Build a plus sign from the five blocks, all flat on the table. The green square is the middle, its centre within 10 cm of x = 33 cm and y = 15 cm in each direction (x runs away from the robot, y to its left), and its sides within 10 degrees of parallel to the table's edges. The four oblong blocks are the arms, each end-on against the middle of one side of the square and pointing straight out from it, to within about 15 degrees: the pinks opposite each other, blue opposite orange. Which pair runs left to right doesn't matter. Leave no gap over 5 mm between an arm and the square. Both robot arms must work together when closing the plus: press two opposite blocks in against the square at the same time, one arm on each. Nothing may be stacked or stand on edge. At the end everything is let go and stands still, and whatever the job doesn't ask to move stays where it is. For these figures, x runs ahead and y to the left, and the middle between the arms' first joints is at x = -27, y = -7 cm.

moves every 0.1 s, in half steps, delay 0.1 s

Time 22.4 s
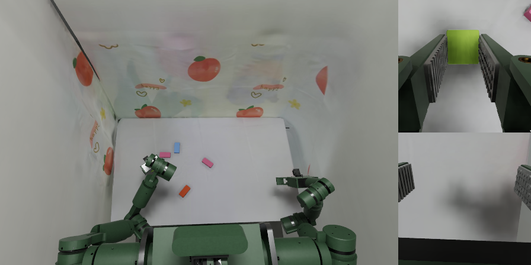C565 R608790319496595531600502504086e618777270 L436808342482596522579501561027e428773273

hold
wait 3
L518500516500512500500e504494509
L566500553499538497500e510480530
L614498585499564497500e517462548
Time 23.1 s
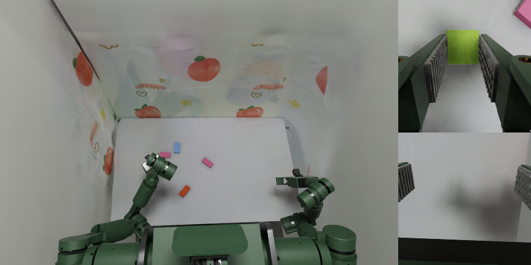C565 R608790319496595531600502504086e618777270 L443808348486596524587500549027e429770277

L636496591502574497500e520454555
L629496573502564497500e517456548
L584498543501540498500e513468532
L530498516501516498500e504488512
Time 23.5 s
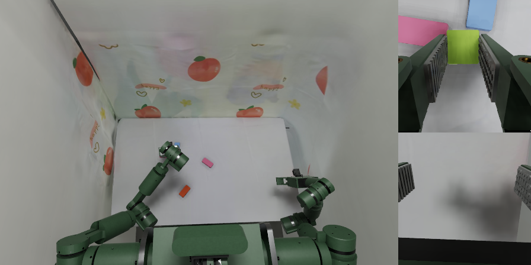C565 R608790319496595531600502504086e618777270 L468808363500596528600498506027e432763285

L503498502
hold
hold
hold
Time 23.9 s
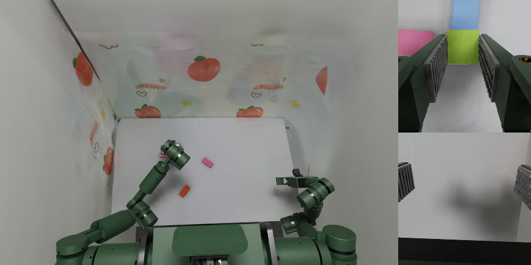C565 R608790319496595531600502504086e618777270 L469808363501596528600497504027e432762286

L501510498499504502500
L500520496500510504500
L500522496500512504500
L500522496501510503500
L498522499e478508501
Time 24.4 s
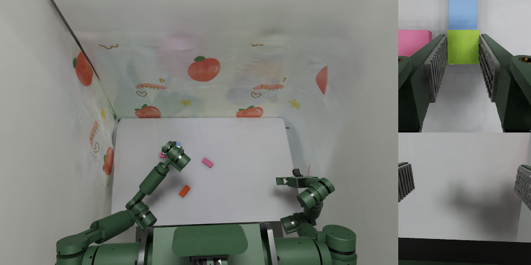C565 R608790319496595531600502504086e618777270 L469812363501596528600500496027e430764285

L498522499e479506503
L497512501
L501508503
L500510507
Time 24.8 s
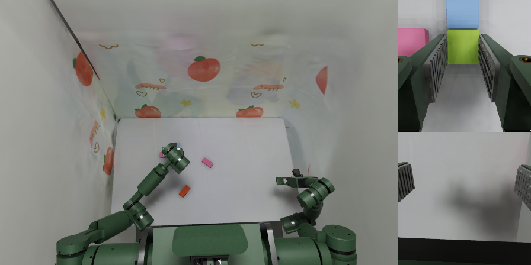C565 R608790319496595531600502504086e618777270 L469815363501596528600500496027e428765285

L500506504500500500514
L500500500500500500514
L500500500500500500511
hold
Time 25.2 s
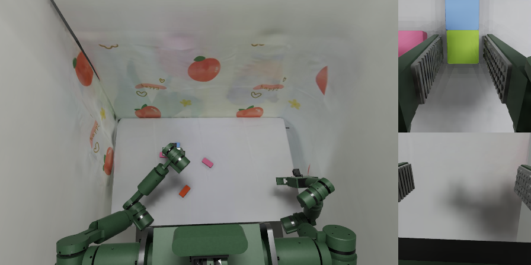C565 R608790319496595531600502504086e618777270 L469816363501596528600500496039e427765286

hold
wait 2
L499490497
L499480494
L501474494
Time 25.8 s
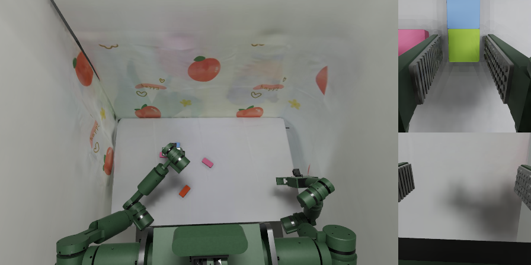C565 R608790319496595531600502504086e618777270 L468814363501596528600500496039e428764286

L501474494
L501472494500500500509
L500472493500500500509
L500484496500500500507e492496509
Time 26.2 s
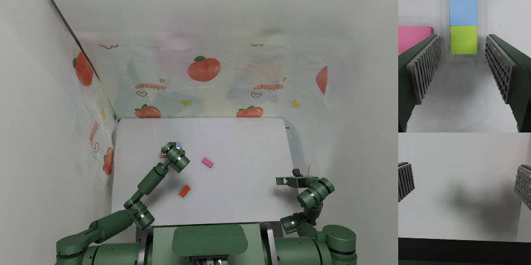C565 R608790319496595531600502504086e618777270 L468808361501596528600500496046e428763287

Le490498508
hold
hold
hold
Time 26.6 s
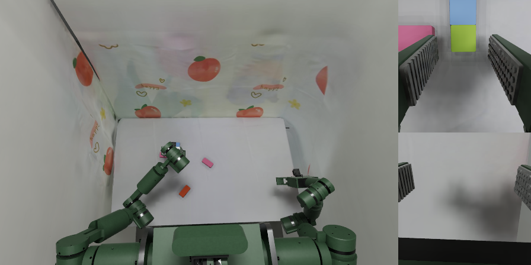C565 R608790319496595531600502504086e618777270 L469808361501596528600500496046e429762287

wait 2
L515508472492510502500e507500497
L546518399473536509500e531496488
L570518327457564516500e553492479
L566504299452580517500e563490473
L545486321458574514500e558488475
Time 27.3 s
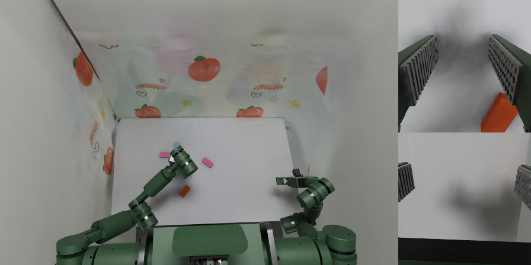C565 R608790319496595531600502504086e618777270 L480810328496600500588504453046e436761285

L523482387473548509500e538490481
L509492459489520503500e516496493
L503500492
hold
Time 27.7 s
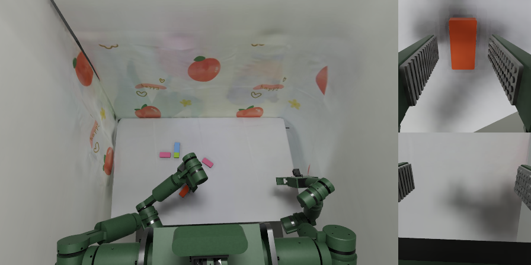C565 R608790319496595531600502504086e618777270 L483808314491599489576500436046e443760282

hold
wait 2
L498510496
L494520491
L490524489
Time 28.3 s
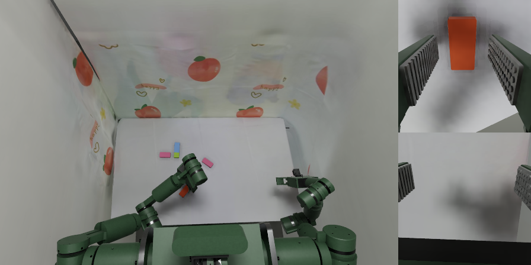C565 R608790319496595531600502504086e618777270 L482810313491599489576500435046e441761281

L489524491
L494514494e481508505
L498514496e481506507
L497518501
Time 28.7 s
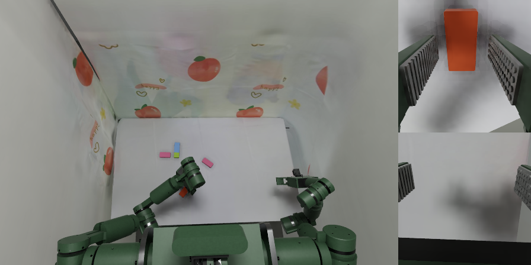C565 R608790319496595531600502504086e618777270 L481814312491599489576500435046e438764280

L498514499
L498508499500500500490
L498508499500500500490
L498506499500500500482
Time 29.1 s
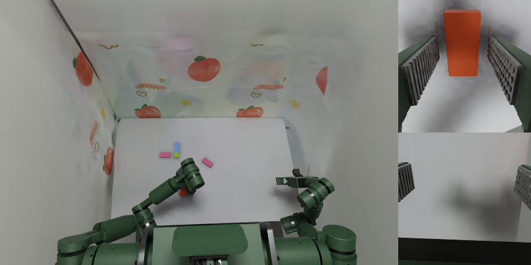C565 R608790319496595531600502504086e618777270 L481817312491599489576500435036e437764280

L500502500500500500491
L500500500500500500494
hold
hold
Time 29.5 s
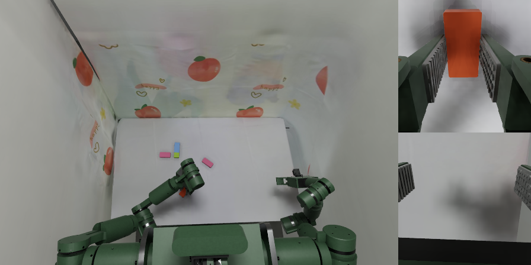C565 R608790319496595531600502504086e618777270 L480817312491599489576500435029e437764280

hold
L500490500
L500480500
L502474501
L502472501
L502472501
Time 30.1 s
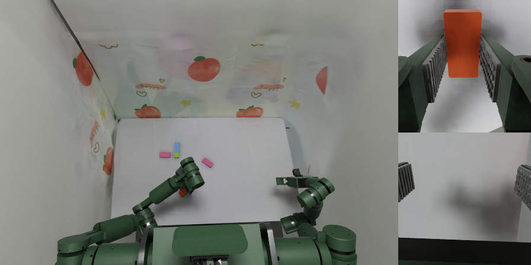C565 R608790319496595531600502504086e618777270 L480812312491599489576500435029e438763281

L500472500
L500484500e497492512
L502496501e494496510
hold
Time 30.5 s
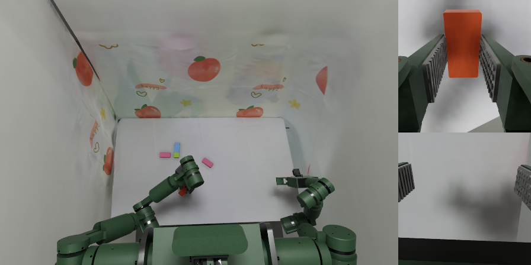C565 R608790319496595531600502504086e618777270 L480808312491599489576500435029e439762283

hold
hold
L496502514502494501500e499496506
L488504549501480503500e496484521
L478504590502462504500e495468539
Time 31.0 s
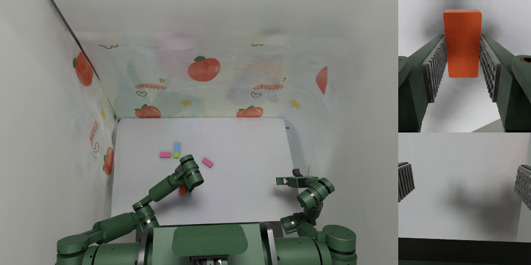C565 R608790319496595531600502504086e618777270 L479809316491599489580501441029e438759286

L465502617503448502500e490454550
L458498625502444501500e490444555
L460494618500444500500e492438554
L465492598499452497500e493442545
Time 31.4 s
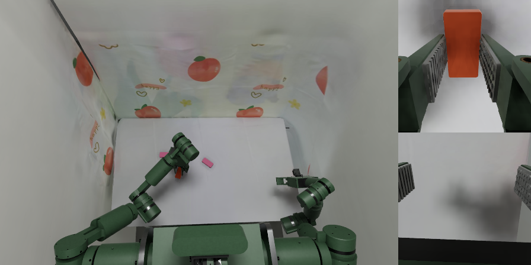C565 R608790319496595531600502504086e618777270 L472810342495599487597502478029e436750295

L475492571499462497500e493454534
L486494541499478497500e497470520
L495496516501492498500e499488506
hold
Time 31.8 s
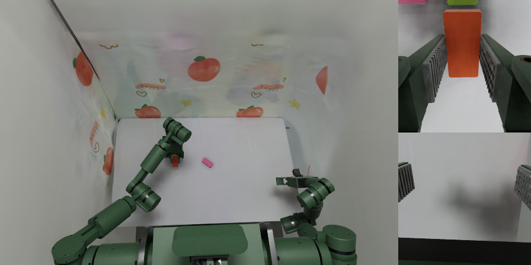C565 R608790319496595531600502504086e618777270 L468808352499599487600500496029e436743300

hold
hold
hold
L499508497
L500518496
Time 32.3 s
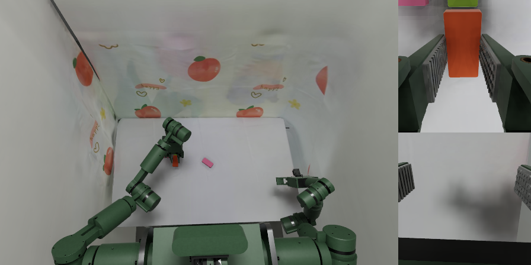C565 R608790319496595531600502504086e618777270 L468809351499599487600500496029e435743300

L500522496
L499522494
L499522497e482506506
L500522500e480502509
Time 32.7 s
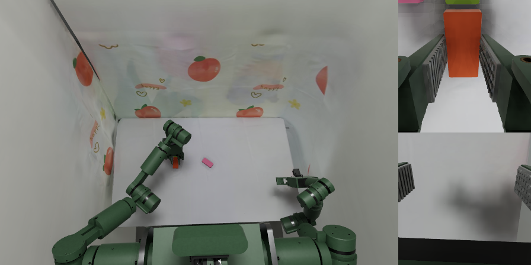C565 R608790319496595531600502504086e618777270 L469814350500599486600500496029e434745299

L496514502
L498508503
L500508507
L500504504500502500514
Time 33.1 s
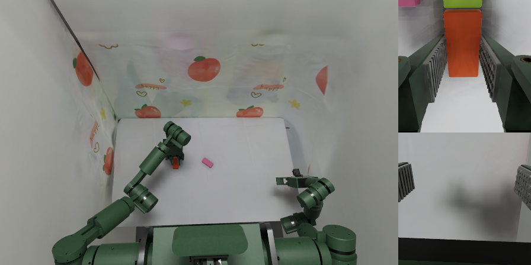C565 R608790319496595531600502504086e618777270 L468816351499599487600500496029e432746300

L500500500500502500514
L500500500500500500511
hold
hold
